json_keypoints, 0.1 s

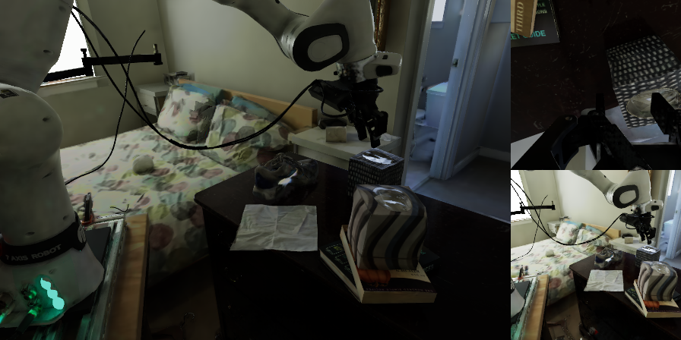R 713 118 225, 29 6 -96, -8 100 4, 49. Camera 267 -551 525, 20 88 -44, 97 -25 -6
{"arm": {"points": [678.0, 111.3, 340.0, 715.5, 84.1, 224.0, 709.9, 152.8, 226.7]}}

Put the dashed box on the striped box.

{"arm": {"points": [710.1, 146.5, 317.7, 748.9, 119.8, 202.1, 735.6, 187.6, 202.6]}}
